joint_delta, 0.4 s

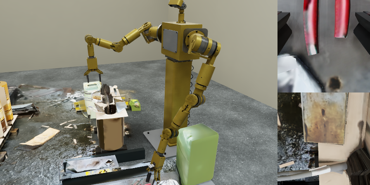R joints -33 76 98 -51 -5 113 96, 564 -371 510, -5 -7 -100, -99 15 4, 90. L joints 73 86 -45 -12 7 15 -72, 372 459 25, 31 4 -95, 11 -99 0, 60. Camera 896 1678 1161, -32 -88 -34, -94 34 0

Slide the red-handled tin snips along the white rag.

R500500500500500500500501 L460541509640591419406501
